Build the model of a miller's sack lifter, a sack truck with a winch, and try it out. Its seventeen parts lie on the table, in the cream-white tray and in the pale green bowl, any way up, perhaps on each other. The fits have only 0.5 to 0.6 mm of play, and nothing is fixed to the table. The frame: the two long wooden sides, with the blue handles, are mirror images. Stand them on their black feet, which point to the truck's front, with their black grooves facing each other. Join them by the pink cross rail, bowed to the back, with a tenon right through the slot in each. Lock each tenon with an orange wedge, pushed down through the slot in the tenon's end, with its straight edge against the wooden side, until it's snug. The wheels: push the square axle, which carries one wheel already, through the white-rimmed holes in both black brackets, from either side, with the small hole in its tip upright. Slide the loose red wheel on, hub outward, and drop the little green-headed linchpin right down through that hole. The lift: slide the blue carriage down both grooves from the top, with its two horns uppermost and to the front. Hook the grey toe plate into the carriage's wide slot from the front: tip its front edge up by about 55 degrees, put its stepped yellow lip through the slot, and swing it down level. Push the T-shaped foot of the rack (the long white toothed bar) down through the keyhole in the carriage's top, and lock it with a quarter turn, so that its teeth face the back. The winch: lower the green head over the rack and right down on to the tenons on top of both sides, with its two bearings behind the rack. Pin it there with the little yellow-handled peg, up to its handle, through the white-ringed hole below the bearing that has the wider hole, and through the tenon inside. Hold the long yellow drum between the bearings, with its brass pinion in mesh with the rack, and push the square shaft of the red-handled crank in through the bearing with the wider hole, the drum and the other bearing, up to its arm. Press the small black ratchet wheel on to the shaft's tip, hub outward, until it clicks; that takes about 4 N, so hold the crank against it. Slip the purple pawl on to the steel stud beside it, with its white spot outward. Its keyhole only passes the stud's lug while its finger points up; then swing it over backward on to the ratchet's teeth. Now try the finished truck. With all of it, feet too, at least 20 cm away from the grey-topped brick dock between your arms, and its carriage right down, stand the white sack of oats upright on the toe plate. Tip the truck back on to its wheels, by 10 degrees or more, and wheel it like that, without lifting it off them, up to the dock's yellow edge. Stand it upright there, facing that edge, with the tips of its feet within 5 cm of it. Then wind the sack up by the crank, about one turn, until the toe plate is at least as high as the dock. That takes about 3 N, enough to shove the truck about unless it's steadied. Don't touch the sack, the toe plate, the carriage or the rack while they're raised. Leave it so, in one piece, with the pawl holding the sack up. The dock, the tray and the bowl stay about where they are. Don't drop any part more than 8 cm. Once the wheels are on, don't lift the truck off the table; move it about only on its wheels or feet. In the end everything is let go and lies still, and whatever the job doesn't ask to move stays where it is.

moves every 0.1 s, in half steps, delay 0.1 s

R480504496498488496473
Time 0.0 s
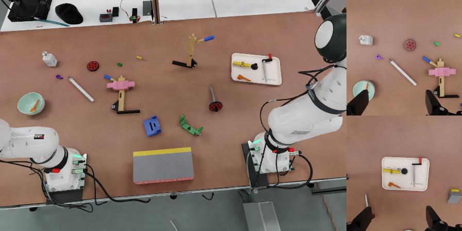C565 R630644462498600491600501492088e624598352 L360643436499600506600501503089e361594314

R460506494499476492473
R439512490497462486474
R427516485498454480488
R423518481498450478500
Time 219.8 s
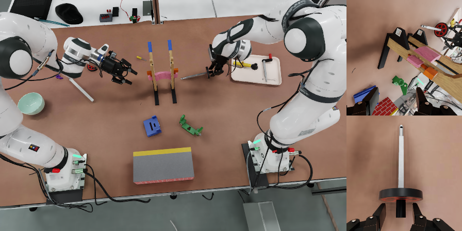C565 R556753439469595497486499599047e607606367 L447726409584548476554428543062e373606345

R500496502
hold
hold
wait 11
R502498498500500500460
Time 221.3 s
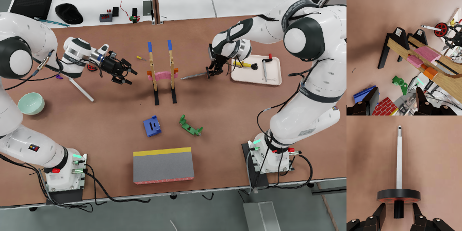C565 R556753440469595497487498599047e607607367 L447726409584548476554428543062e373606345

R502498498500500500460
R502498498500500500460
R502498498500500500467
R502498498500500500482
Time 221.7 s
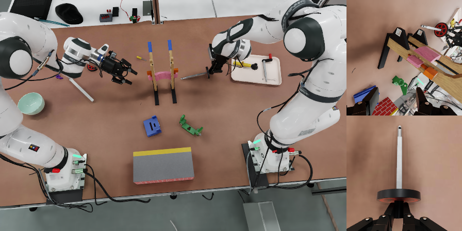C565 R556753440469595497487498599017e607607367 L447726409584548476554428543062e373606345

R502498498500500500483
R502498498500500500483
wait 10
R500490498
R500480500
R500464500
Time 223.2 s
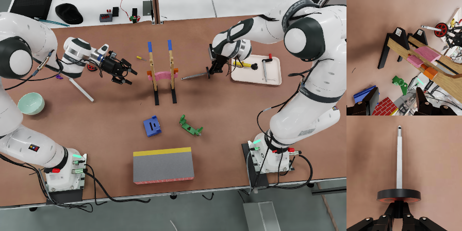C565 R557753440469595497487499599017e607606367 L447726409584548476554428543062e373606345

R500448502
R500442502
R502442502
R504460500
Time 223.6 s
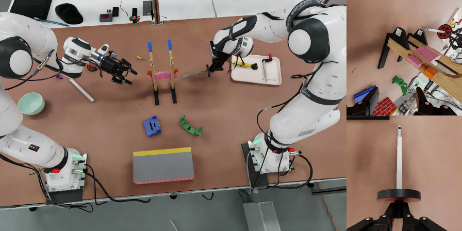C565 R556747440467594497486498599017e609604363 L447726409584548476554428543062e373606345

R506478501
R506494501499502494490
R506502501499502494490
R504502502499502494490
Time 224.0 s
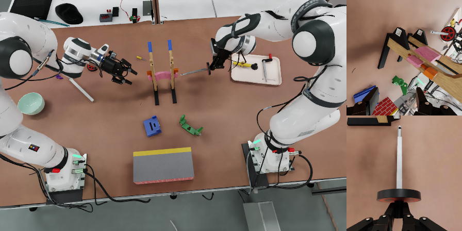C565 R556743439467594497486498599017e610602360 L447726409584548476554428543062e373606345

R502502504
R500500504
R498500504
R496500504
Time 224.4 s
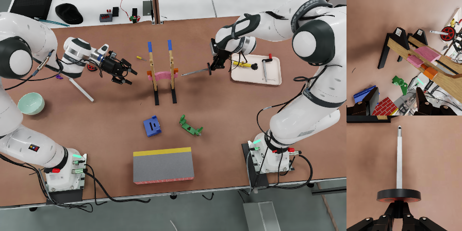C565 R557743439469595497486499599017e610602360 L447726409584548476554428543062e373606345

R496500504
R496500504
R496500504
R497500506
